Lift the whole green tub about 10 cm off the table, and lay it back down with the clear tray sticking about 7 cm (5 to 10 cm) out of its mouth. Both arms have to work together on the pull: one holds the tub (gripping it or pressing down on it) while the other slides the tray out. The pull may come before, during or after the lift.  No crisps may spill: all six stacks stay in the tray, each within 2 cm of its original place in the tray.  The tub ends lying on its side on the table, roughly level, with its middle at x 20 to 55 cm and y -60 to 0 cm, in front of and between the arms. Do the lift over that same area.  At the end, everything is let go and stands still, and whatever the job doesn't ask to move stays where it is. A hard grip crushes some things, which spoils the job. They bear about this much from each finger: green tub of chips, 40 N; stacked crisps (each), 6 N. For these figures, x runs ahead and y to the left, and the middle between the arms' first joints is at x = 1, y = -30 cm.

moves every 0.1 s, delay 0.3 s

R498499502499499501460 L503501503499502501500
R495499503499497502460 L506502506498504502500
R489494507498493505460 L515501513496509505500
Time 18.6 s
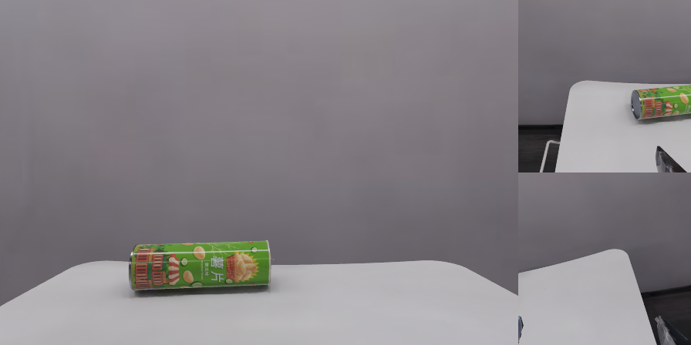C503 R575502324504524597597521491088 L425501325506523597600499495088

R483489511498490508460 L521499518495512507500
R476488516497486511472 L530498527494518510500
R471488518496483513488 L535499532493521512500
R466488521495480515500 L542502538491526514500
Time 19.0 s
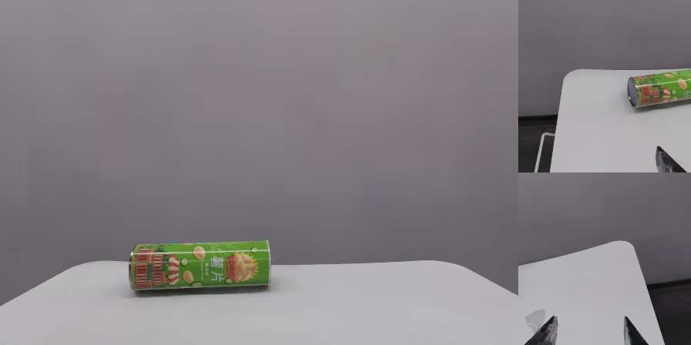C503 R573504325499530596597524494035 L428505328510532594599502489088

R462489523495478517500 L545505540489528516500
R459492524493476518500 L549511542486530517500
R458494525493475519500 L550516541484531519500
R457497525493475520500 L550522539482532519500
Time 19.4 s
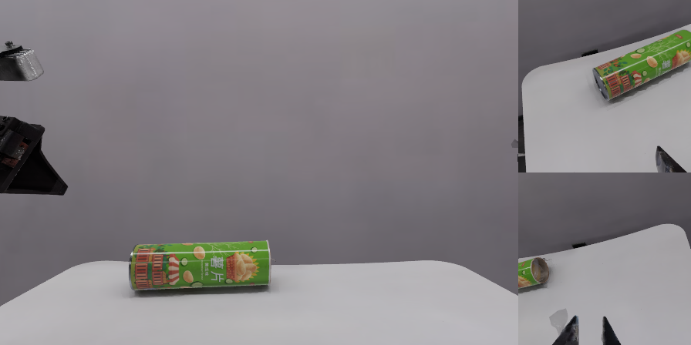C503 R562503332473537589591540511016 L441508340527550582591513461088

R457501524492475520500 L549524538481533519500
R458503523493475519500 L547525534481532519500
R461505521493476518500 L544525529481531518500
R464507518494478516500 L539524524482528517500
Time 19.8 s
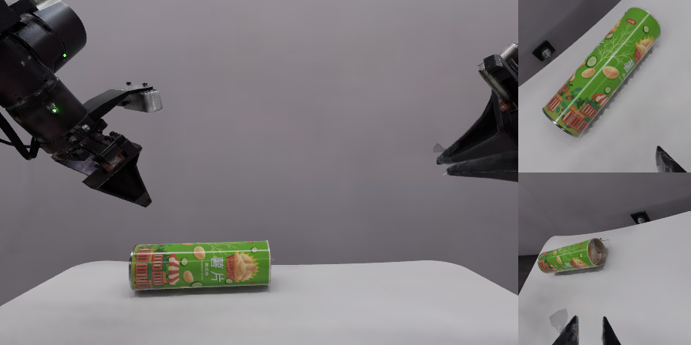C503 R547505342440537571572563528016 L460513359540573556566520427088

R467507515494480515500 L534523520483525515500
R473507512495483513500 L526519514485521513500
R478506509495486511500 L519516510487517512500
R482503505497489508500 L513512502490513510500
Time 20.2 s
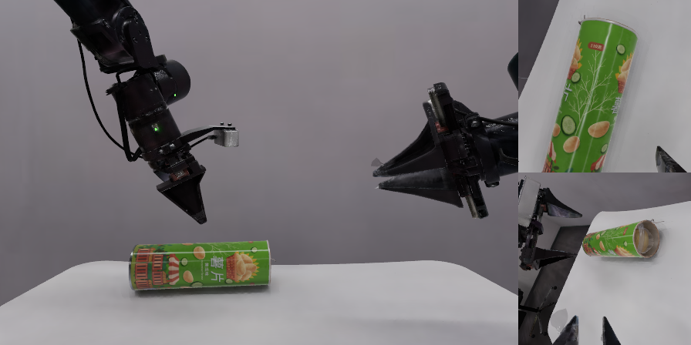C503 R533509351416528547547580537016 L477522375536590525531513406088

R484500502498490507500 L510511495492511508500
R493499500500495504500 L503504493494506504500
R501499499500499501500 L496498495496501500500
R503499499 L495495498
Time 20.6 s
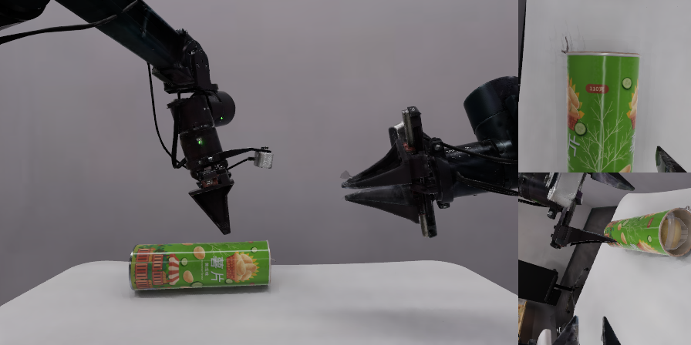C503 R525513355407519531531587538016 L486528381528596507511504401088

R501499498 L498495499
R500498498 L501494498
R500498498 L503494497
R500498498 L503493497
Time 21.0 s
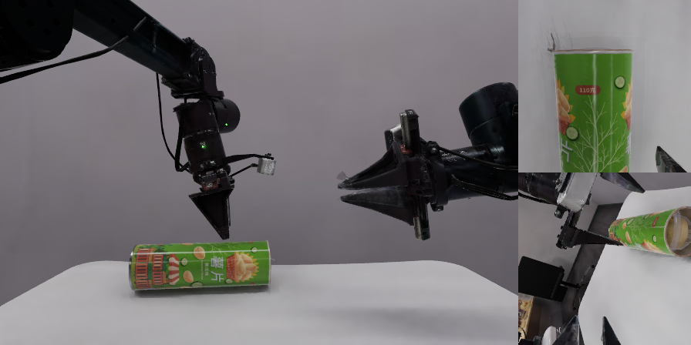C503 R524513355406518530529588537016 L485530381525597503509501400088

R500498498 L503493497
R499498498 L503493497
R500499499 L504493498
L504493498
R500498499 L503494497
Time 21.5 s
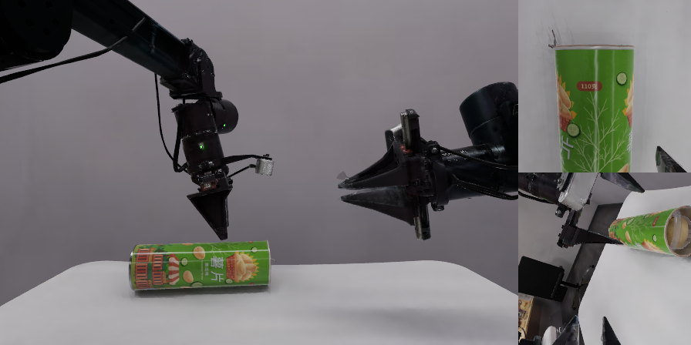C503 R524513355406518530529588537016 L485530381525597503509500400088

R499498499 L502497495
R499498499 L502497495
R500498499 L503495497
R500498499 L504493498
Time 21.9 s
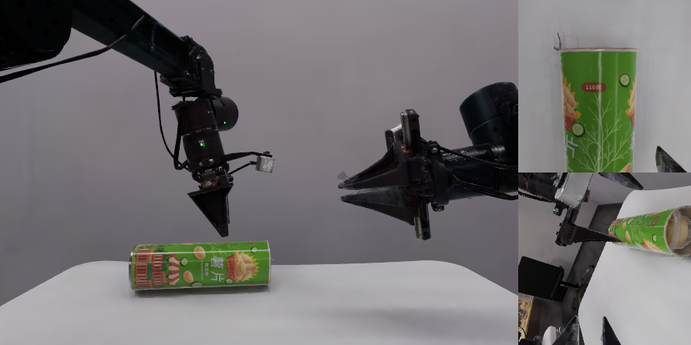C503 R525513355406518530529588537016 L485529381525597503509501400088

R499498499 L503493497
R499498499 L503495496
R500498499 L503495497
R500498499 L503494497
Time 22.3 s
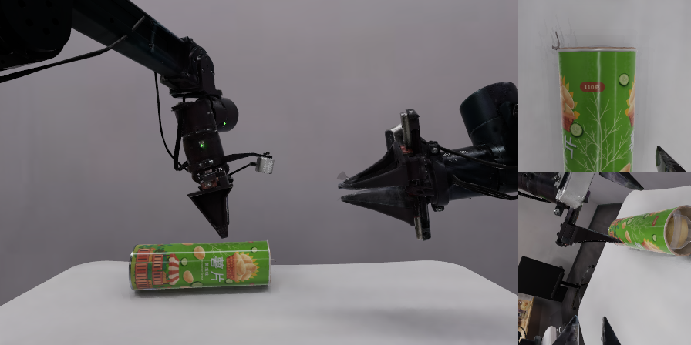C503 R525513355406518530529588537016 L485529381525597503509501400088

R499498499 L503495496
R499498499 L503496496
R499498499 L503495496
R500498499 L502495496
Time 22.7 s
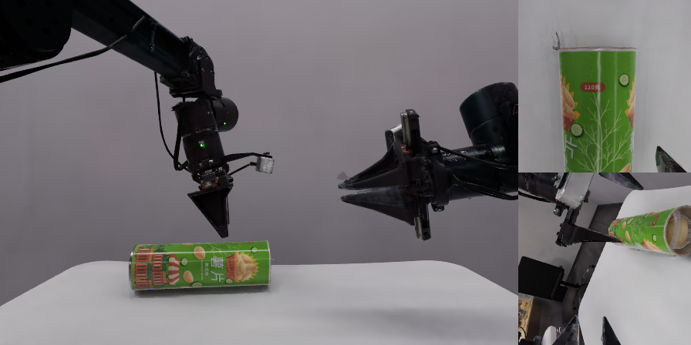C503 R525513355406518530529588537016 L485529381525597503509501400088

R500498499 L503495496
R499498499 L503494497
L503494497
L503495497
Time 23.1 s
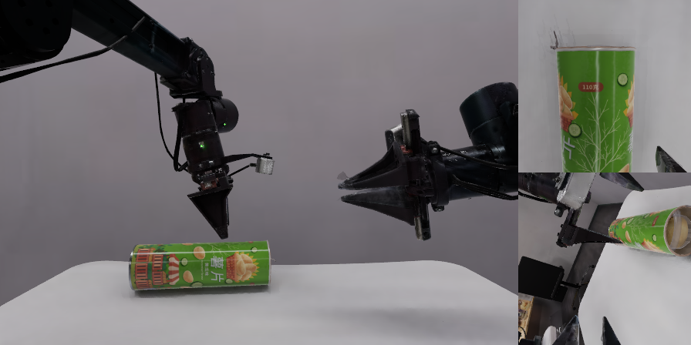C503 R525513355406518530529588537016 L485530381525597503509501400088

L502495496
L502496496
L502496496
L503495496
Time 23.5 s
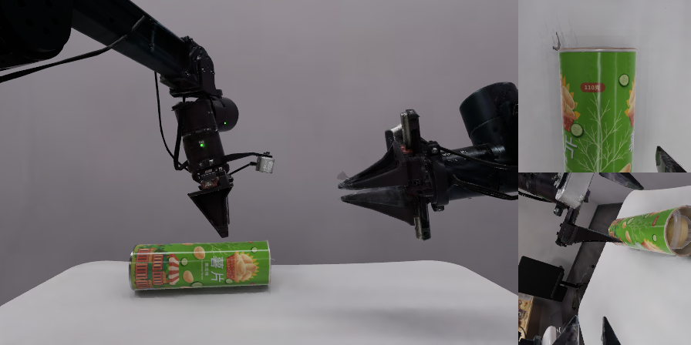C503 R524513355406518530529588537016 L485529381525597504509501400088

L503495496
L503495496
L503495497
L503495497
L502495497
L501495498
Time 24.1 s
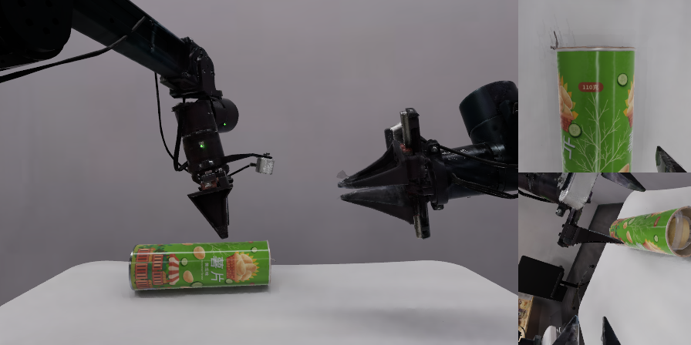C503 R524512355406518529529588538016 L485530381525597503509501400088

L501495498
L500501498
L498508498
L497517500
L496522501
L498523502
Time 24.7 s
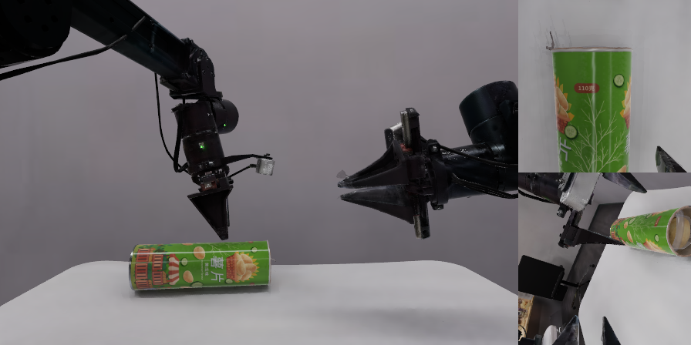C503 R524512355406518529529588538016 L485531380525597502509500400088

L501521502
L503516502
L502514501
L502509500500500499471
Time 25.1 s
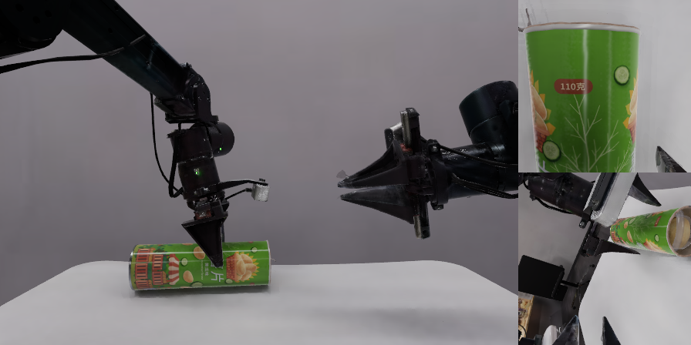C503 R524512355406518529529588538016 L483540380525597502509499400088

L501506499499500499471
L501502498499500499482
L500501499499500499492
L500502499499500499492
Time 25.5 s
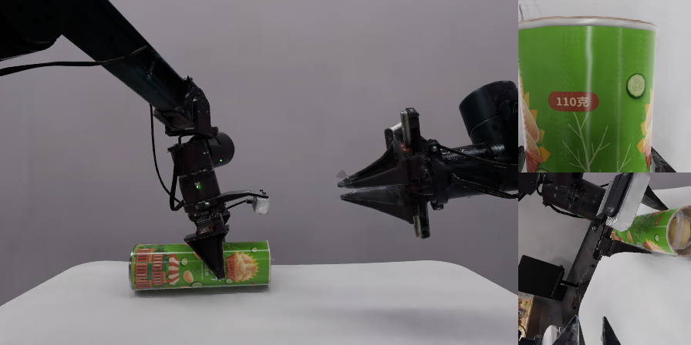C503 R524512355406518529529588538016 L484545380526596503509501400073

L501501499499500499492
R499501500 L500498498
R498500500 L499494498
R492500502499498501500 L495485494
R487500504498497503500 L492476491499502499490
R476501507497495505500 L487465487500503499490
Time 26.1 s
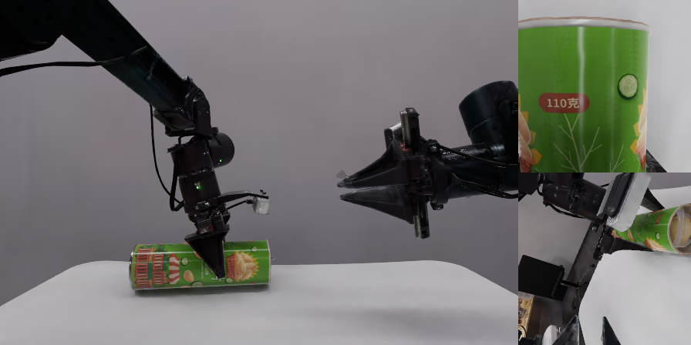C503 R524512355406518529528588538016 L484545380526596503509501400068

R468501508496493506500 L483460483501504498490
R459500510496491507500 L478459477500505499490
R456500511495491508500 L476460476500506499490
R457500511494491508500 L477464476500506499490
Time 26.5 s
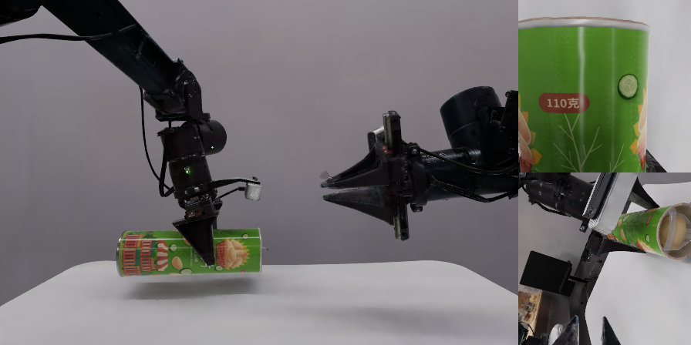C503 R517513356404515523523590537016 L479537376526597502507500400068

R460499510494492508500 L478468476499506498490
R468499507496493507500 L483474480499505498490
R474500502497494505500 L487478484499504498490
R490499503498498502500 L495489491
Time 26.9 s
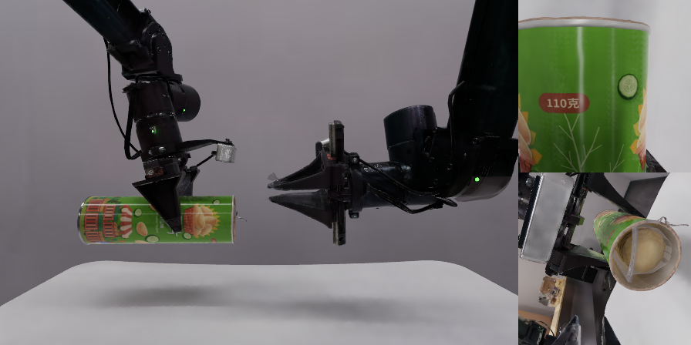C503 R500513360401506510509593535016 L470524368526597501501500400068

R501499505 L501498496
R505500506 L503501499
R503500505 L503500499
R500500502 L503500499
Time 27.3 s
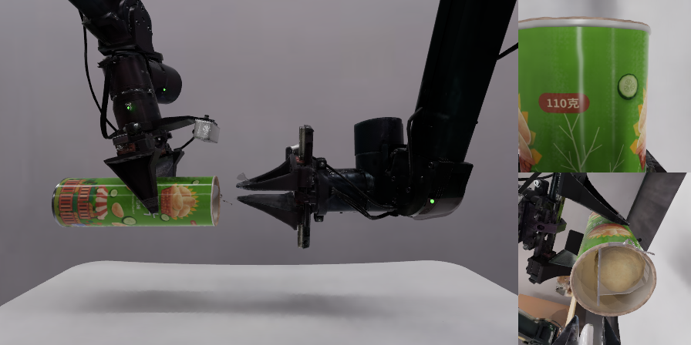C503 R492513360400501503502595532016 L466518364526596500498500400068

L503499499
L503499498
R500501502 L503499498
R500501502 L503499498
R500500502 L502498498
R500500502 L502499498
R500501502 L502498498
R500501502 L502498498
R500500502 L502499498
R500500502 L502499498
R500501502 L502498498
R500501502 L502498498
R500501502 L502498498
R500500502 L502498498
R500500502 L502498498
L502498498
R501501502 L502499499
R500501502
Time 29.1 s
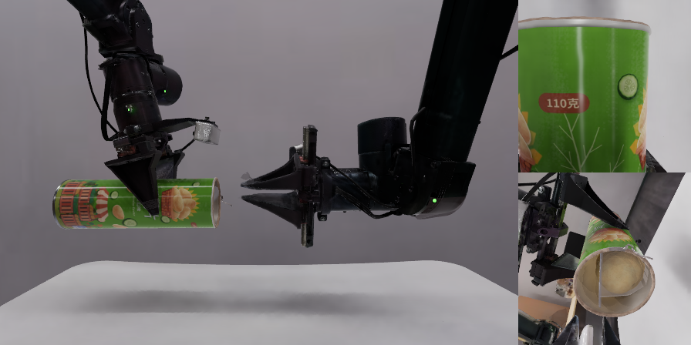C503 R493513361400501503502595532016 L466519364527596500497500400068

hold
hold
hold
hold
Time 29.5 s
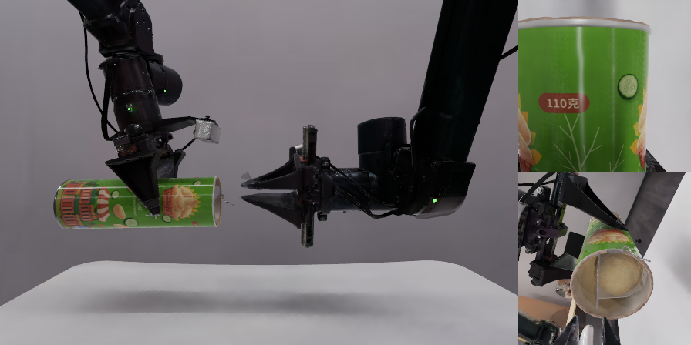C503 R493513362400501504502595532016 L466518364528596499497500400068

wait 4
R499499501499501500500
R497499502
R490499503498500500500
R486499504498499500500
R483501502497499499500
R482501501
R484501501
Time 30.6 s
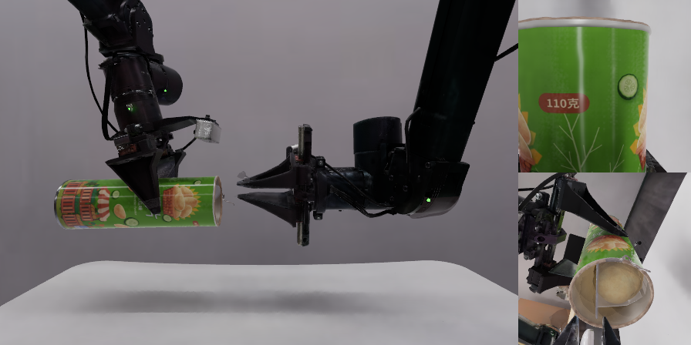C503 R491512363400501504502595531016 L467518364528596499497500400068

R488502501
R493502501
R496501500
R498501500499500500484
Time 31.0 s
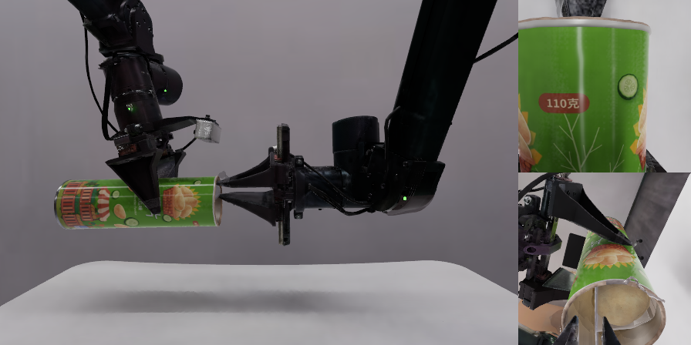C503 R485512363400502503503596529016 L467518364528596499497500400068

R499500500500500500484
R499500500500500500495
hold
hold
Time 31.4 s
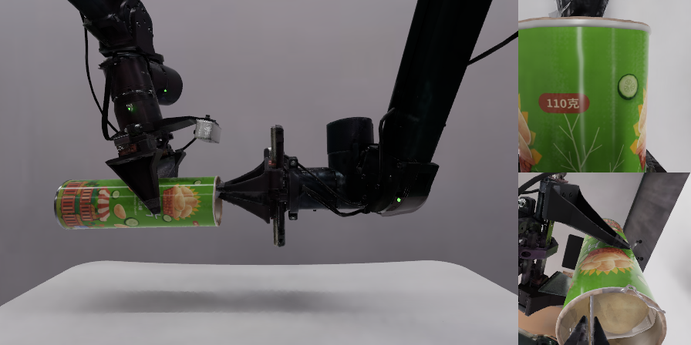C503 R483513364400502504503596528003 L467518364528596499497500400068

hold
R505499499
R510499499
R522499499
R532498499
R537498500 L498499500
R536497499
